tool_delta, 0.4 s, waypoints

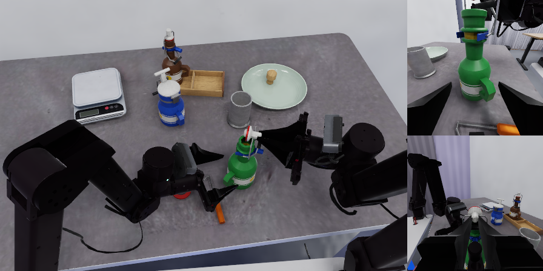R 122 526 395, -96 -6 28, 28 -1 96, 14. L 51 657 388, 91 23 34, 34 0 -94, 87. Camera 717, 0 80 60, 100 0 0

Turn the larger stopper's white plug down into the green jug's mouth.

R500500500500500500493 L501498536501499498501
